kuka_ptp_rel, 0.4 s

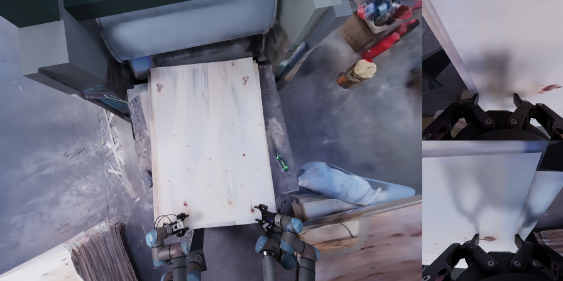R joints 53 -118 147 -99 -55 -126, 305 -200 115, 13 63 -77, -99 14 -5, 88. L joints 90 -92 134 -124 -129 107, 349 296 114, -10 -63 -77, 97 -22 5, 88. Camera 778 36 1390, 10 -2 -99, -21 -98 0

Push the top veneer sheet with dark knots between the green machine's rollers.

R: PTP_REL {A1 0.04, A2 0.11, A3 0.03, A4 -0.11, A5 -0.03, A6 -0.01}
L: PTP_REL {A1 0.14, A2 -0.98, A3 -0.52, A4 1.73, A5 0.12, A6 0.13}
